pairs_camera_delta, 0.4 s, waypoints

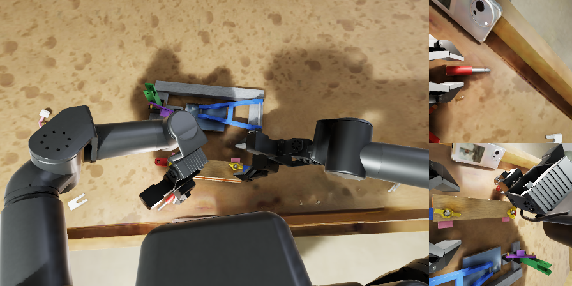R 68 52 742, -70 15 70, 10 -95 30, 79. L -132 164 810, -31 53 79, -66 -72 22, 38. Camera 848, 0 -31 -95

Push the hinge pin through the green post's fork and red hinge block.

R: position x=+0 y=+0 z=+0 rotation rx=+0.1 ry=+0.0 rz=-0.1 grip=+1 | L: position x=+0 y=+5 z=+6 rotation rx=-0.2 ry=+0.0 rz=-0.1 grip=-38
